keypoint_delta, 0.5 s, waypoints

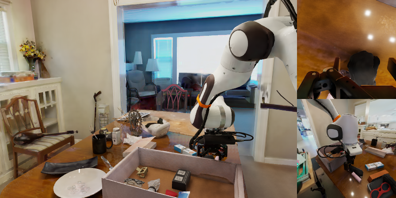R 311 510 920, 1 100 -1, -100 1 8, 79. Camera 539, 0 19 98, 100 1 0

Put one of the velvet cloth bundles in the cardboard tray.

R500511504494500503504499503
